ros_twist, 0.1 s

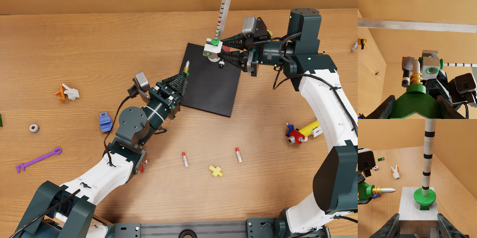R 430 -80 282, 27 93 -23, 96 -28 2, 35. L 365 20 249, 77 -64 2, 0 4 100, 39. Camera 34 43 928, 32 -1 -95, -3 -100 0

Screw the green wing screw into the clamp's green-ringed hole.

right_twist: {linear: {x: 0.000, y: 0.000, z: 0.000}, angular: {x: 0.00, y: 0.00, z: 0.00}}
right_gripper: {position: 0.000}
left_twist: {linear: {x: -0.073, y: -0.007, z: 0.039}, angular: {x: -0.57, y: 0.15, z: -0.04}}
left_gripper: {position: 0.000}
